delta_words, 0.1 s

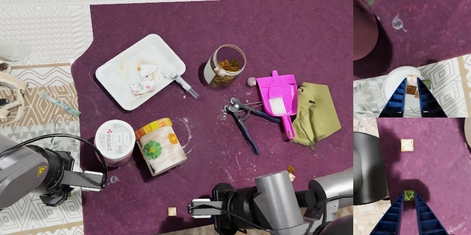R 234 845 19, -26 97 -1, -4 0 100, 20. L -126 842 81, 26 97 -2, -8 0 -100, 19. Camera 859, 16 94 30, 99 -17 0

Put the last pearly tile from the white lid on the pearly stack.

R right 0 open 7 L right 2 up 1 away 2 tipaway 0 close 7
